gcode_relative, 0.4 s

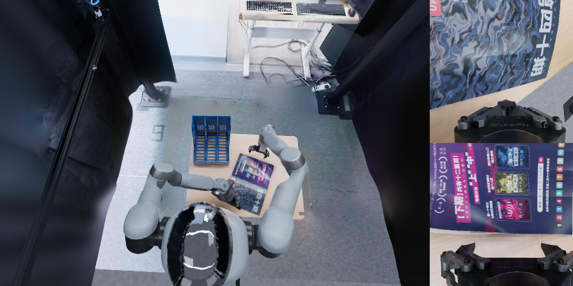R 497 -305 32, -15 6 -99, 32 95 1, 102. L 128 -189 30, -34 -48 -81, -26 -78 57, 0. Camera 44 -26 1456, 35 2 -94, 5 -100 0

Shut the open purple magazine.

T2 G91 G1 X0.1 Y0.4 Z-0.1
